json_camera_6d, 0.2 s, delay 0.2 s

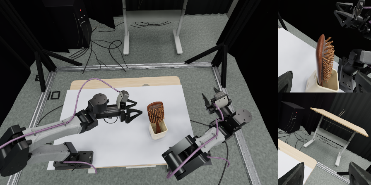R 342 2 738, -34 -80 50, 86 -48 -18, 55. L -11 74 721, 95 -9 29, 30 44 -85, 77. Camera 887, -1 -53 -85
{"right": {"position": [0.342, 0.002, 0.738], "rotation": [-0.382, -0.365, -0.849, 0.859, -0.478, -0.182], "gripper": 0.055}, "left": {"position": [-0.011, 0.074, 0.721], "rotation": [0.053, -0.891, -0.450, 0.295, 0.445, -0.846], "gripper": 0.077}}

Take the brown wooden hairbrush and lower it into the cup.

{"right": {"position": [0.342, 0.002, 0.738], "rotation": [-0.382, -0.365, -0.849, 0.859, -0.478, -0.182], "gripper": 0.055}, "left": {"position": [-0.014, 0.084, 0.722], "rotation": [0.088, -0.892, -0.444, 0.277, 0.450, -0.849], "gripper": 0.078}}
